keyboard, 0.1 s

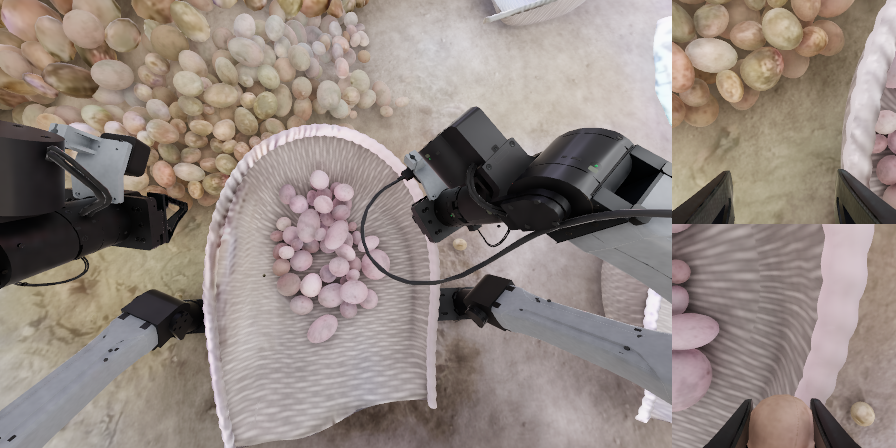R 176 412 128, -8 98 19, 85 -3 52, 28. L -259 346 119, 6 85 52, 99 1 -12, 50. Camera 573, 2 97 25, 100 -3 0

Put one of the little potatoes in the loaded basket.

R> a13 f14 s1 q1 l1 x6
